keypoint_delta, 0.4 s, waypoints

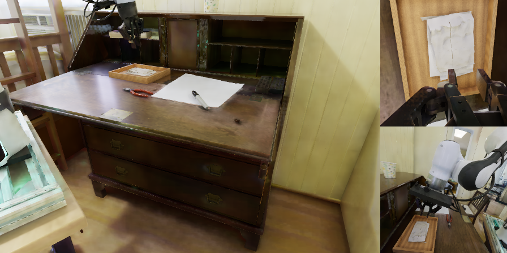R -229 162 1043, 10 98 18, 47 -21 86, 26. Camera 302, 0 47 88, 100 -1 0

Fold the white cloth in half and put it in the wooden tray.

R497500494497498496492503489
